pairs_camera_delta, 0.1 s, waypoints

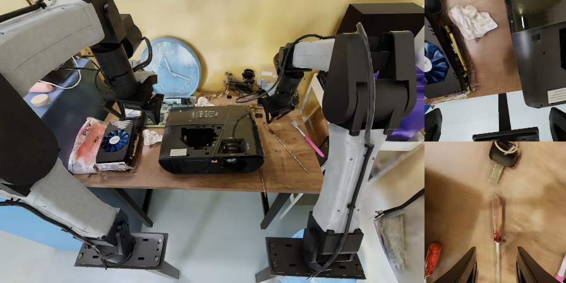R 217 -82 680, -3 56 83, 90 -34 26, 36. L -196 -66 510, 2 60 80, 98 16 -14, 97. Camera 548, -2 -63 -78

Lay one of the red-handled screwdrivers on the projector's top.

R: position x=-1 y=-1 z=+2 rotation rx=+0.0 ry=-0.1 rz=-0.2 grip=-1 | L: position x=-16 y=-1 z=-13 rotation rx=+0.9 ry=+1.3 rz=+0.8 grip=+1
